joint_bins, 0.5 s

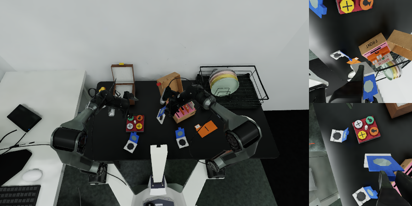R joints 28 86 -64 26 53 -53, 272 -69 276, 12 47 -87, 93 -36 -6, 15. L joints -13 89 -55 -46 48 -67, 303 103 251, 20 -61 -77, 95 -8 31, 77. Camera -167 10 1078, 51 -2 -86, -5 -100 -1

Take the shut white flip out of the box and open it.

132 136 136 125 125 202 0 128 127 129 130 127 128 200
